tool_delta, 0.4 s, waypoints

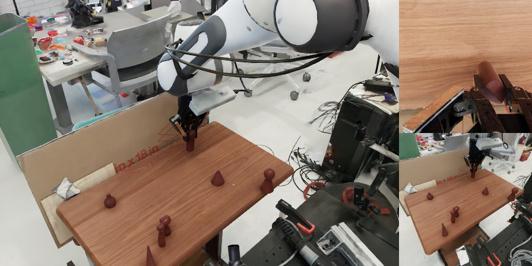R -28 635 831, -3 100 0, -75 -2 -66, 27. Camera 713, 0 60 80, 100 0 0

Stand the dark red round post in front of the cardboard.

R493662496502503503473
